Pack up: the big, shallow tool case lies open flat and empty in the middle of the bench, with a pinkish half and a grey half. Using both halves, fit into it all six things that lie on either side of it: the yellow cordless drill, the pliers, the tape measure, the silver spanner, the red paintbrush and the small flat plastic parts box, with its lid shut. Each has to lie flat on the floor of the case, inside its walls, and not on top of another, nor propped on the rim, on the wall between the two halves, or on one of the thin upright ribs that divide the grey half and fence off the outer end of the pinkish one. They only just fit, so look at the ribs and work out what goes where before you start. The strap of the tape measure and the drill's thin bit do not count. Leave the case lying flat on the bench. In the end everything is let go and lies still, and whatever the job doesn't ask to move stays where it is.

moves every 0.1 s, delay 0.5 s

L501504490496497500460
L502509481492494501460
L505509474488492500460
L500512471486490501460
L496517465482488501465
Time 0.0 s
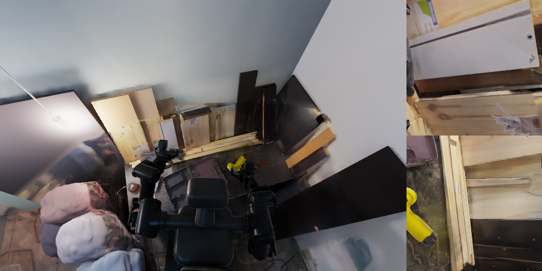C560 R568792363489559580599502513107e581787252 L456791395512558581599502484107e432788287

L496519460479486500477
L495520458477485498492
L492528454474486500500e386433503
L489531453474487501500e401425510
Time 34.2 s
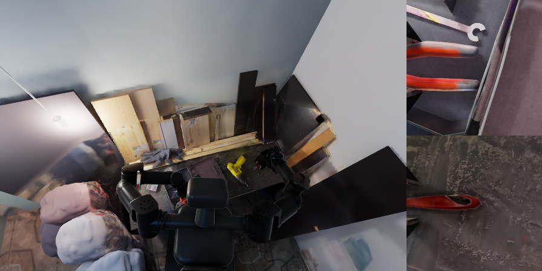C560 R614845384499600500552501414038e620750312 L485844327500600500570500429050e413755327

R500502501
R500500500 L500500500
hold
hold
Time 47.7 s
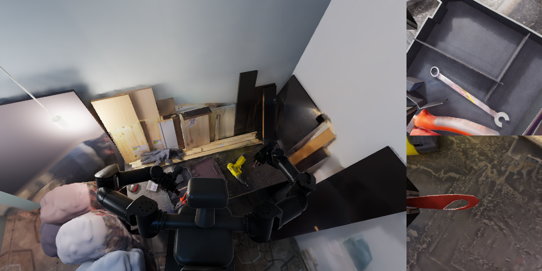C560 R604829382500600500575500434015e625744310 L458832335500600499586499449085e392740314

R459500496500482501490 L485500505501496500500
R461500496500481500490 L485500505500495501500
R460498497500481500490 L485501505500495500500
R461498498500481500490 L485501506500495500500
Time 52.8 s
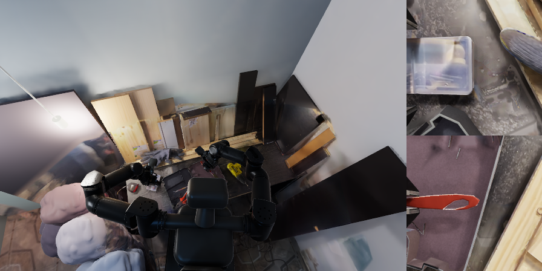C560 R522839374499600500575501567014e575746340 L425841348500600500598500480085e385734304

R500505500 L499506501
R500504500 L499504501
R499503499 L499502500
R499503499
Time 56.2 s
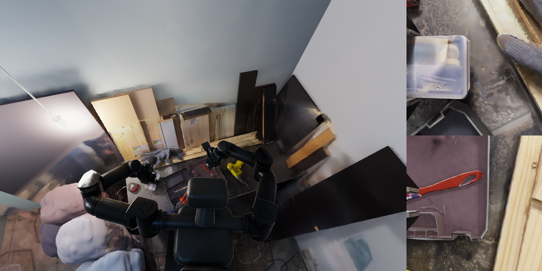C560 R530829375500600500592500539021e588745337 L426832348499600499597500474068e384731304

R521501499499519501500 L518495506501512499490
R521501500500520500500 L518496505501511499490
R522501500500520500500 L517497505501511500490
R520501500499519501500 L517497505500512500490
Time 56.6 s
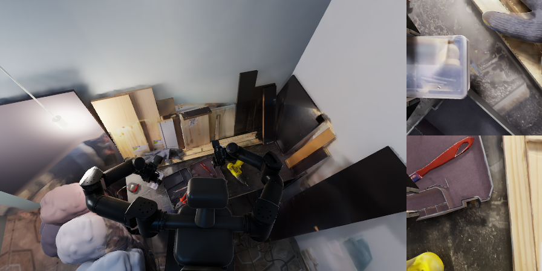C560 R538828376500600500599500511021e598747332 L432829350499600499591500459068e386731308

R521501500499519500500 L518497505500512499490
R521501501500520500500 L517498505501511499490
R521501500500520500500e516496489 L517498504501511500490
R522502500499519500500e515494490 L518498504500512500490
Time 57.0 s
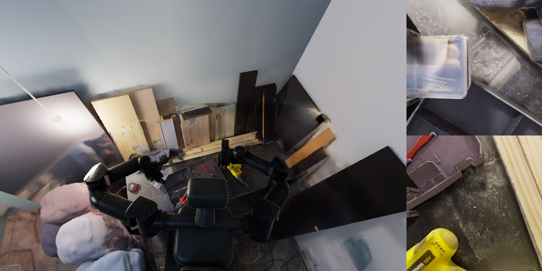C560 R546828376500600500599500483021e606749326 L438829351499600500584501445068e389733312

R523501501500518499500 L518499504500512499490
R522501502501519500500 L517500504500511499490
R522502500500520500500 L517501503500512500490
R521503500499518500500 L517502503501511500490
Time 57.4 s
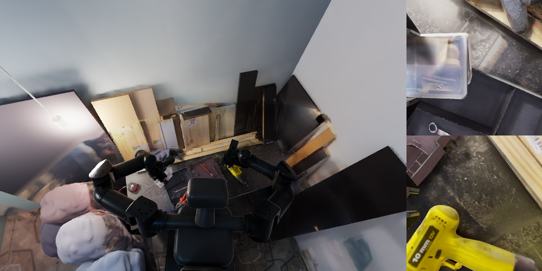C560 R554829377499600500589501455021e612750321 L444829352499600500574501433068e392735317

R518503500499515500500 L515502503501509500490
R515503500500512500500 L511502502500508500490
R512503500500510500500e506495497 L508503502500506500490
R509502500500508501500e505493499 L506503501500505500490e505493508
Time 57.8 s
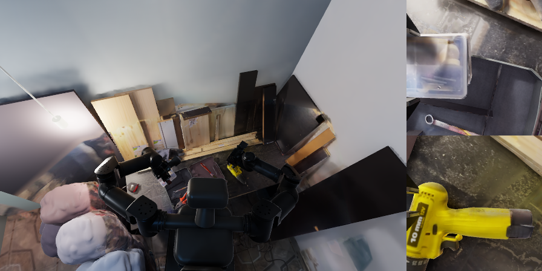C560 R563829378500600500574500432021e617749317 L450829353500600500562500422068e397736322

R509500501500505500500 L504503500500504500490e504491508
R508500502500505500500 L502502502501503500490
R506501501500505500500 L503502502501503500490
R507501501500505500500 L504502501500503500490
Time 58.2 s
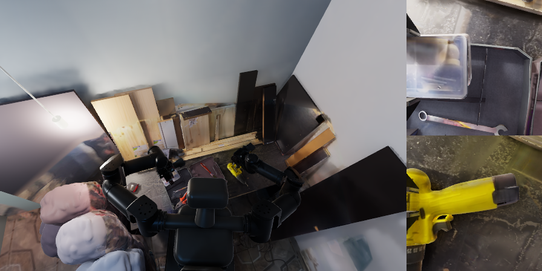C560 R569831378499600500560500420021e619749314 L455831354500600500553500416068e400737326

R506502500500505500500 L504502500500503499490
R505501500500504500500 L503501501
R502501500 L502500500e502494504
Le502494505
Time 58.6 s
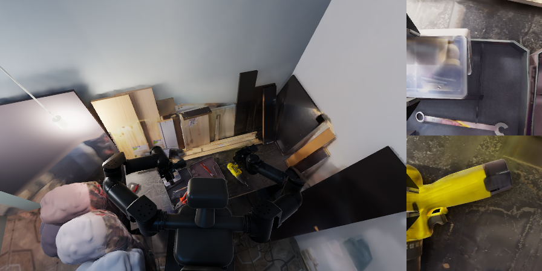C560 R572831379499600500554500416021e620748314 L455833354499600501550501413068e401736328

L500498502
L501498502
L502498501
hold
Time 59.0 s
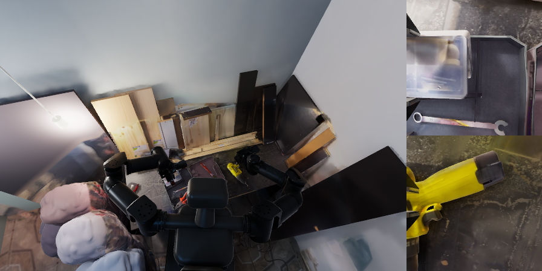C560 R574832379500600500550500413021e621748313 L456834354500600500548500412068e402736328

hold
hold
hold
hold
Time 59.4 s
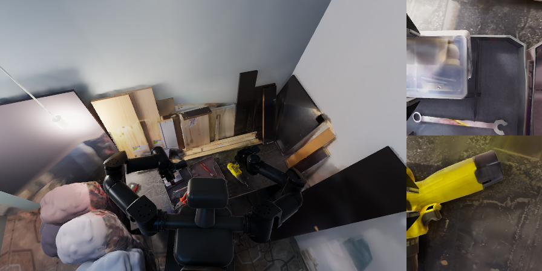C560 R574832379500600500549500413021e621748313 L457834354500600500548500412068e402734329

hold
R501502500500500500540 L500501500
R502504501500500500540 L500502501500501500490
R502506501500500500540 L501502501
R502506500500499500540 L501502500
R502506499500499500540 L501502501
R503506500500500499532 L500503501e503497504
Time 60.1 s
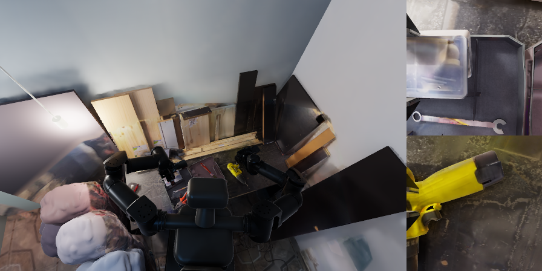C560 R574832379499600500549500413027e621748313 L457833354500600501548500412068e402734329

R503507501500500499516 L500503501e503496505
R502507501500500500506 L499502501
R502506500 L500502502
R502506500 L500503501
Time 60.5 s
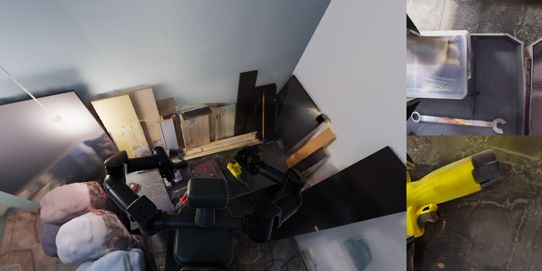C560 R575834379499600500550501413091e620748313 L457834354500600501547500411068e403734330

R502506500 L500503501
R502506500 L499503500
R501507500 L500503499
R501507500 L500504499
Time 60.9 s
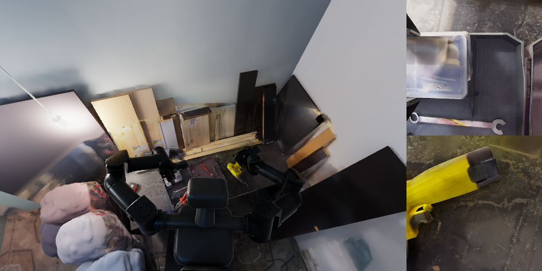C560 R576836380499600500549501413107e620749313 L457835355500600501547500411068e403733330

R501507499 L499504499
R501506499 L499504499
R501507499 L499504499
R501507500 L499504500
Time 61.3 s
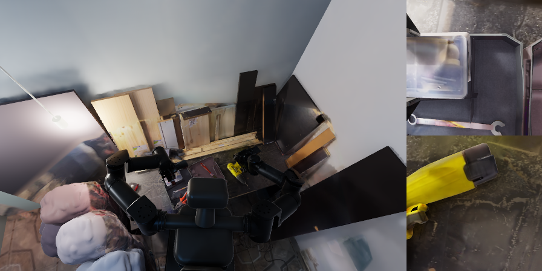C560 R576838380499600500549501413107e619750313 L458835355500600501547501411068e403734331

R500500500 L500500500
R500500500
hold
hold
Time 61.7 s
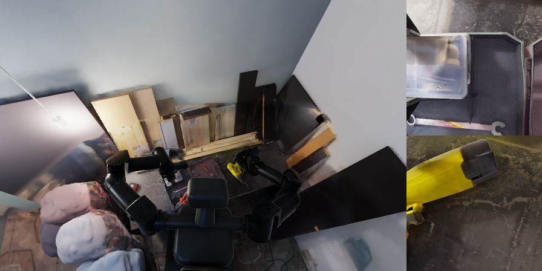C560 R576841380499600500549501413107e618751314 L458836355500600501546501411068e404734331

hold
hold
R500502501 L500500499
R501505501 L500501496
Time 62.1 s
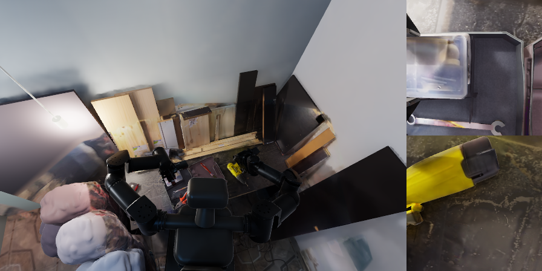C560 R576841380499600500549500413107e618751314 L458836355500600501547500412068e404734331

R501504500 L500501496
R501504499 L501500495
R500506499 L501500495
R500505499 L501500496
R500505498 L500501498
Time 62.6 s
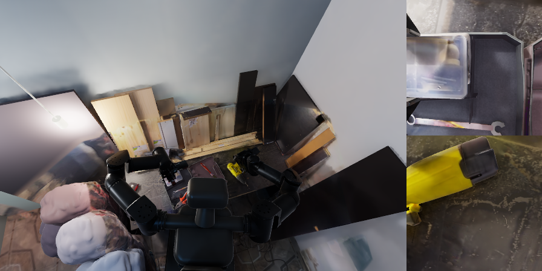C560 R576842381499600500549501413107e618751314 L458836355500600501547501412068e404734330

R500506499
R500505499
R500505499 L500502499
R500506499 L500502500
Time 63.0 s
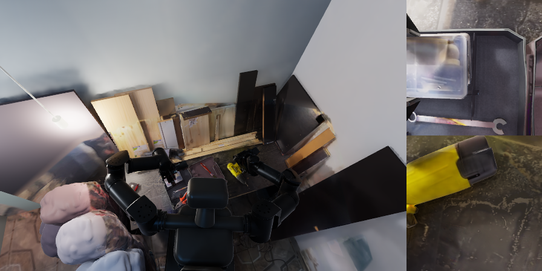C560 R577844381499600500549500413107e617752314 L458836353500600501547501412068e403734330

R500505498
R500505498 L499502501
R500506499 L499503501
R500505499 L499503501
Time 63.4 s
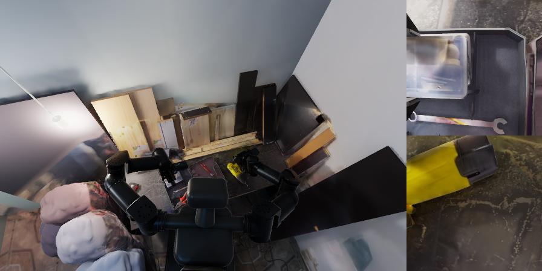C560 R576845381499600500549501413107e616752315 L458836353500600501547501412068e403734330

R500505499 L500503500
R500505499 L500504500
R500505498 L500503500
R500503498 L499503500
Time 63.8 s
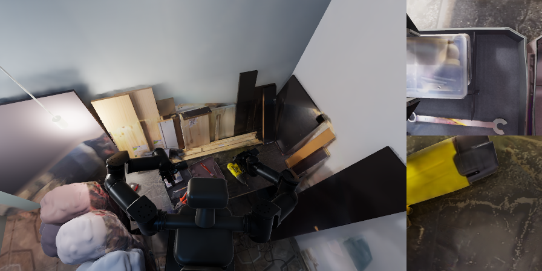C560 R576847381499600500549501413107e616753315 L458837353500600501547500412068e403735330

L500503500
L500504500
L500504500
L500502500
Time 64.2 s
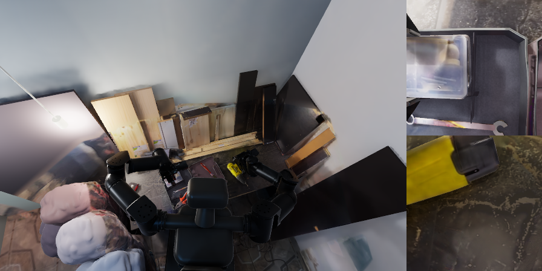C560 R576848381499600500549501413107e615754315 L457838354500600501547500412068e404735330

hold
hold
hold
R500500500501500500477 L500501499500500500518
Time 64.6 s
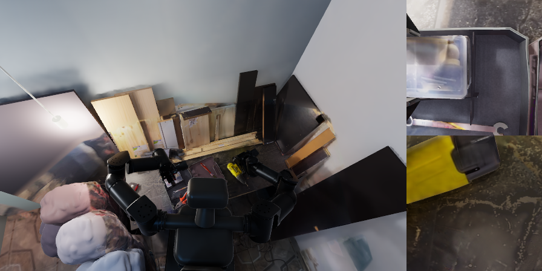C560 R576849381499600500549500413107e615754315 L457839354500600501547500412068e404735330

R500500500501500500477 L500501499500500500518
R501499500500500500482 L500501500500500500515
R501499500500500500486
R501499500500500500486
R501500500500501500486
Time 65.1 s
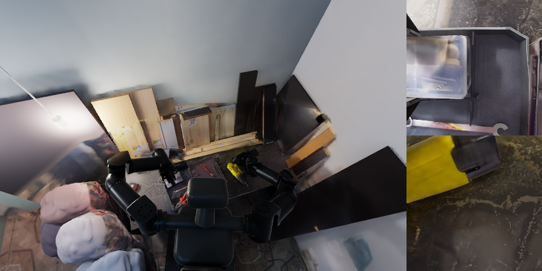C560 R576849381499600501550501413103e615754315 L457839354500600501547500412070e404736330

hold
hold
hold
hold
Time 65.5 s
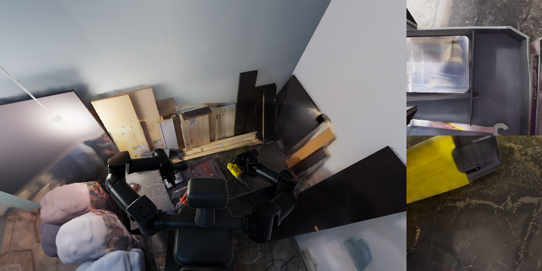C560 R576849380499600501550501413098e615754315 L457839354500600501547500412085e404736330

hold
R500491500 L492495498500498500500
R500482500 L484491496500495500500
R495470502501495500490 L475489496500492500500
R491462505502490501490 L471488496501490500500
R482465503502487501490 L469491496501489500500
R476471499502486501490 L469494496501488500500
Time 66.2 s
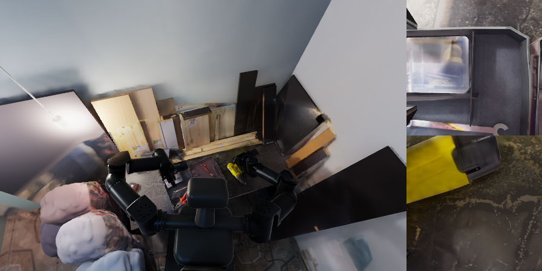C560 R577849380500600500549500413098e615753314 L457839354500600500547500412085e403735330

R467481494502483501490 L469497495500488500500
R465487492502482500490 L469498494500488500500
R463492491501482501490 L469499493500488500500
R461494491501482501490 L468500493500487500500
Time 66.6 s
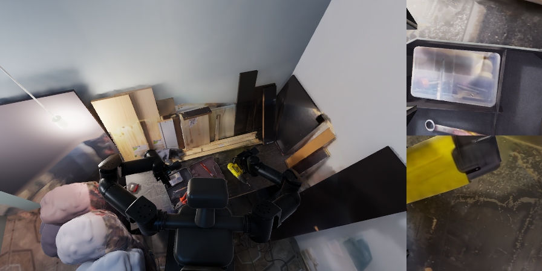C560 R575838378500600499557499418098e619750314 L445836351500600500559500419085e395732322

R462495491501482501490 L467500493500487500500
R461495491501481501490 L467499493500487500500
R462495491501481501490 L467499494500487500500
R462495491501481501490 L467500494500487500500
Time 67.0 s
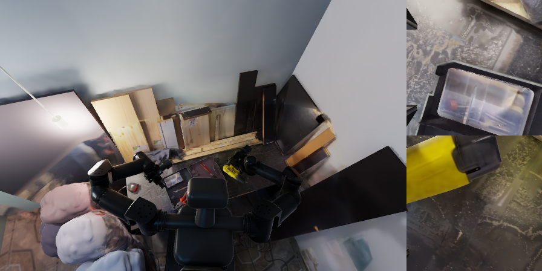C560 R563834373500600499575499434098e618749316 L433835349500600501571501430085e388729313

R462495490501481501490 L467500493500487500500
R462495491502482501490 L467500492500487500500
R463496491502482500490 L467501492500487500500
R463496490501482500490 L468502493499488500500
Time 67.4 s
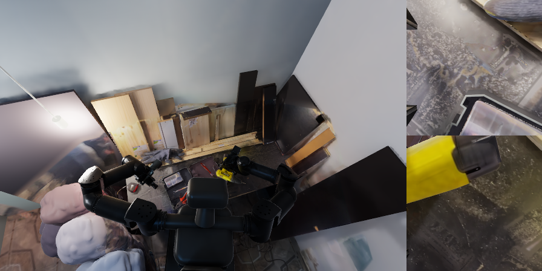C560 R549834368500600499589499454098e613750320 L420835347500600501583500444085e384727304

R475496495501489501490 L480501495499493500500
R479497497501491501490e487493513 L483502496500494500500
R479499497501490500490e485493513 L482503496500493500500
R476497496501489501490 L479503495500493501500
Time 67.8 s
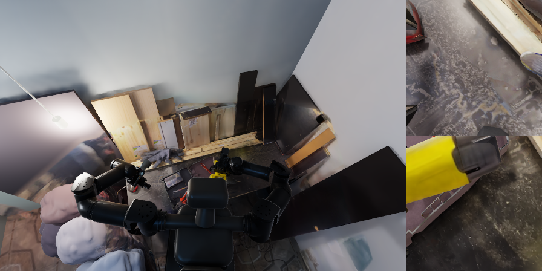C560 R536834363500600499597500477098e606751325 L407835345500600501591500459085e381725297

R484497499501494501490 L488501497500496500500
R489501500501495500490 L490502497500497500500
R489503500501495500490 L490503497500496500500
R488503499501495501490 L489503497500496500500
